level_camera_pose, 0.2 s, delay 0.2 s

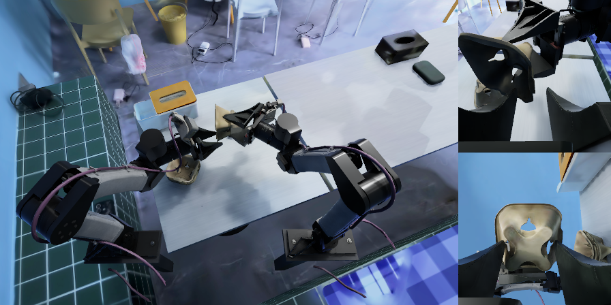R 4 654 471, -82 3 57, 1 100 -3, 68. L -34 666 422, 89 -4 45, 45 -1 -90, 40. Camera 858, 1 87 49, 100 -1 0
R501663368418503557501600497068 L491666356589496545545499410040

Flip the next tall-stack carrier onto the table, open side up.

R501663368418503557501600497050 L494663358589493545545499411040
